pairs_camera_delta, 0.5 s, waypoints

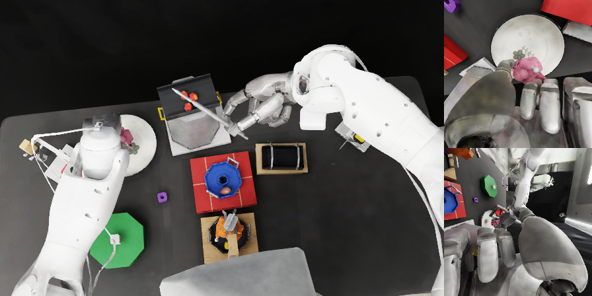R 20 -42 831, -66 74 14, 21 36 -91, 30, tips -42 -76 198, -40 -115 198, -19 -77 100, 0 -79 94, 19 -84 81. L -261 -20 1070, -1 33 94, -48 -83 29, 53, tips -49 69 199, -48 133 200, -17 76 101, 2 78 95, 21 81 85. Camera 1073, 0 -32 -95

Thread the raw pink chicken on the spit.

R: position x=+0 y=+0 z=+0 rotation rx=+0.0 ry=+0.0 rz=+0.0 grip=-15 thumb thumb_x=+0 thumb_y=+0 thumb_z=+0 index index_x=+0 index_y=+0 index_z=+0 | L: position x=+1 y=-13 z=-25 rotation rx=+1.0 ry=-0.5 rz=+0.7 grip=-13 index index_x=+0 index_y=+1 index_z=+0 ring ring_x=+0 ring_y=+0 ring_z=+0
